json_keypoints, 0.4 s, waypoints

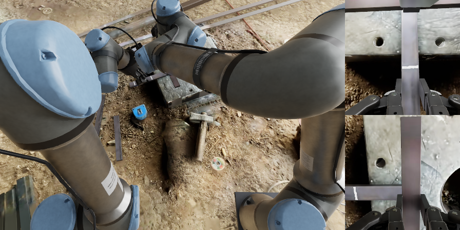R 600 35 114, 0 0 -100, 39 -92 0, 25. L 556 144 88, 16 -39 -91, -92 -38 0, 25. Camera 56 11 831, 40 0 -92, 2 -100 1
{"right": {"points": [600.3, 34.5, 233.8, 591.1, 55.5, 113.9, 608.4, 14.1, 113.7]}, "left": {"points": [536.9, 189.8, 197.4, 535.3, 134.9, 88.4, 576.7, 152.1, 88.4]}}

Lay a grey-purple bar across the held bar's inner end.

{"right": {"points": [602.2, 34.6, 227.8, 597.8, 44.1, 107.9, 605.7, 25.7, 107.8]}, "left": {"points": [536.7, 189.7, 196.9, 546.5, 139.6, 87.9, 564.9, 147.3, 87.8]}}
